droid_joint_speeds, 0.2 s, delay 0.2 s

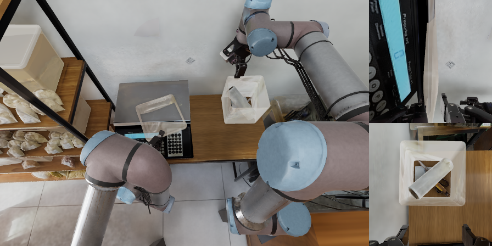R joints 67 -77 88 -101 -91 -91, 587 -412 355, -1 0 -100, -93 37 0, 78. L joints 47 -28 128 -279 -95 91, 492 -14 192, 65 -76 -2, 2 -1 100, 24. Camera 144 19 1018, 40 -17 -90, -39 -92 0

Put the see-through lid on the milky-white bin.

[0.00, 0.00, 0.00, 0.00, 0.00, 0.00, 0.11, -0.01, 0.00, 0.01, 0.00, 0.01, 0.00, 0.73]
